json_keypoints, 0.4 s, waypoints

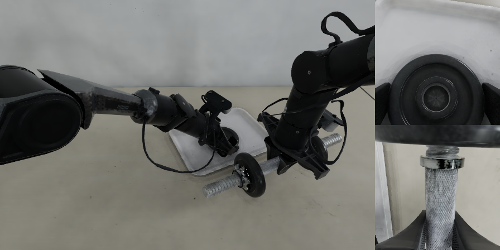R 309 -197 73, 3 2 -100, -91 -41 -4, 24. L 444 -97 16, 39 -56 -73, -82 -57 0, 93. Camera 13 -10 446, 75 2 -66, 1 -100 -2
{"right": {"points": [305.4, -199.5, 192.9, 329.1, -188.4, 73.7, 289.2, -206.4, 72.2]}, "left": {"points": [397.2, -29.0, 103.7, 397.8, -129.0, 16.5, 490.9, -64.4, 16.5]}}

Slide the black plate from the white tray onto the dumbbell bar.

{"right": {"points": [305.5, -199.4, 200.6, 319.9, -198.3, 81.0, 303.6, -209.9, 80.6]}, "left": {"points": [397.2, -29.0, 103.6, 414.4, -117.5, 16.5, 474.2, -76.0, 16.6]}}
